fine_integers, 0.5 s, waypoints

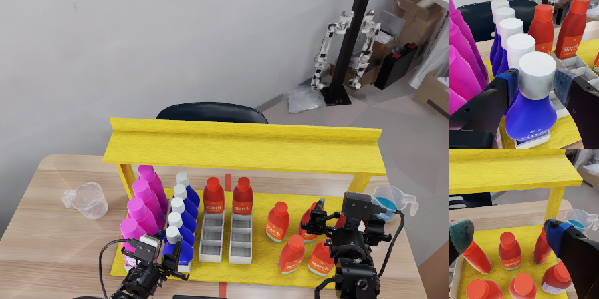R 319 -247 318, 95 -11 -30, -12 -99 1, 67. L 292 121 189, 93 -33 -17, -34 -94 1, 32. Camera -79 -25 940, 65 4 -76, 5 -100 0
31855,-24722,31761,24662,-1385,18180,6693,29233,12073,18896,22147,-3814,18575,3178

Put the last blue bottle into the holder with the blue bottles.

31781,-24793,31559,24691,-1382,18107,6676,29200,12096,18492,22224,-3913,18512,0
